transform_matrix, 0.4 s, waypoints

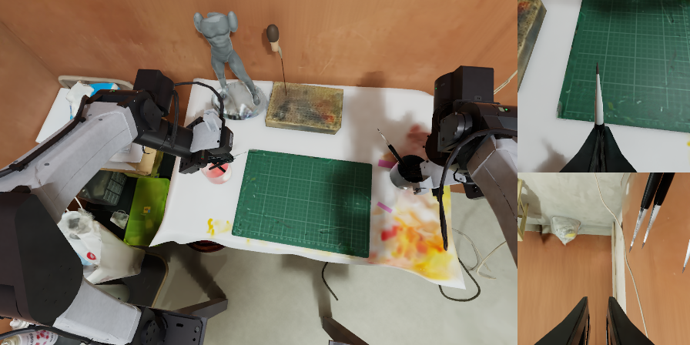R 353 -364 179, 12 -79 -60, 99 15 0, 16. L 359 124 103, 9 -70 -71, -99 -10 -2, 4. Camera 133 -20 638, 35 12 -93, 15 -99 -8
right matrix: -0.087 0.989 0.121 0.353 0.594 0.149 -0.791 -0.364 -0.800 0.003 -0.600 0.179; gripper: 0.016
left matrix: 0.060 -0.994 0.086 0.359 -0.705 -0.103 -0.702 0.124 0.707 -0.019 -0.707 0.103; gripper: 0.004

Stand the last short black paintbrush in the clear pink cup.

right matrix: -0.085 0.989 0.121 0.353 0.593 0.148 -0.791 -0.364 -0.800 0.004 -0.599 0.180; gripper: 0.017
left matrix: 0.072 -0.995 0.071 0.355 -0.704 -0.101 -0.703 0.129 0.706 0.000 -0.708 0.082; gripper: 0.000
